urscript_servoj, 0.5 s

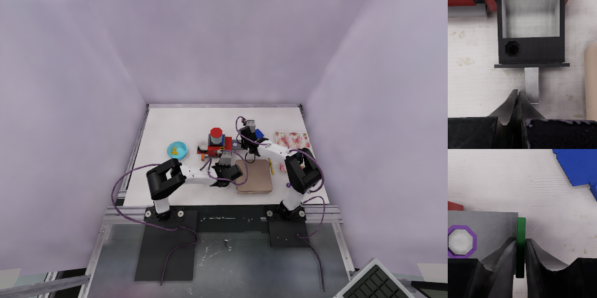R joints 33 100 61 -9 25 23, 391 -126 87, 75 -3 -67, -2 -100 3, 8. L joints -67 104 56 -17 -45 -53, 235 13 34, 76 0 -65, -3 -100 -4, 0. Camera -164 14 945, 51 -1 -86, 0 -100 1
servoj([0.5726, 1.7460, 1.0654, -0.1588, 0.4327, 0.4081]) # right
rq_move(230) # right
servoj([-1.1648, 1.8225, 0.9772, -0.2972, -0.7784, -0.9321]) # left
rq_move(255) # left

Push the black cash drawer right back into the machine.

servoj([0.5785, 1.7593, 1.0674, -0.1215, 0.4425, 0.4207]) # right
rq_move(255) # right
servoj([-1.1220, 1.8559, 1.0110, -0.2375, -0.7406, -0.8889]) # left
